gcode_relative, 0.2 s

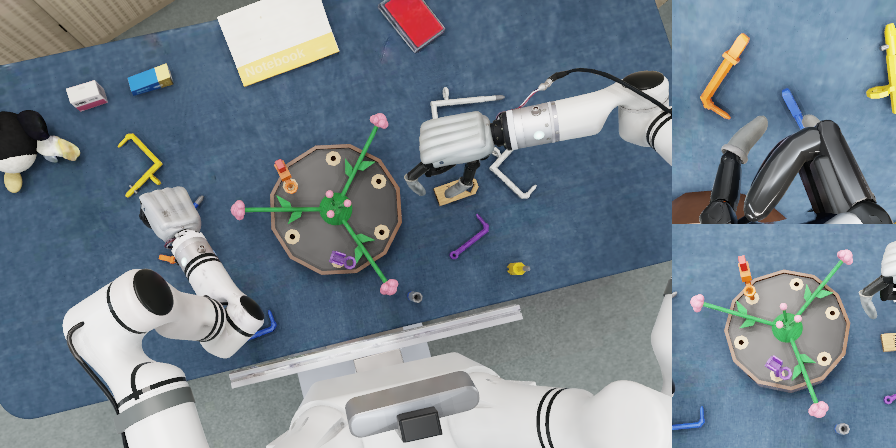R 317 -150 203, -75 28 -60, 32 95 5, 33, tips -22 99 118, -38 128 139, -30 83 79, -44 83 63, -60 81 54. L 395 311 57, 1 -3 -100, 97 22 1, 33, tips 18 96 123, 42 125 141, 32 81 77, 43 81 61, 56 86 48. Camera 225 42 1008, 10 -2 -99, -24 -97 0

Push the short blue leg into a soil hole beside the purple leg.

T1 G91 G1 X0.0 Y0.0 Z0.0 A0.0 B0.0 C0.0 S39.2
T2 G91 G1 X-0.4 Y5.5 Z-4.2 A0.8 B0.1 C0.7 S39.5
